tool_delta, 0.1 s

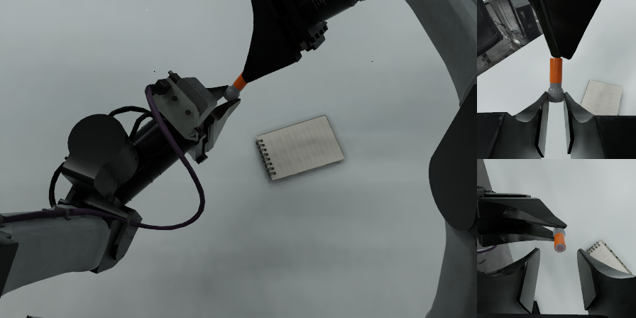R 12 504 358, -80 59 -8, 35 58 74, 47. L -28 547 335, 73 -3 69, 68 19 -71, 18. Camera 702, -2 91 41, 100 2 0

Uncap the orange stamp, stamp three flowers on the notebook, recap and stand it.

R494502515503501500499 L501500500501500500482
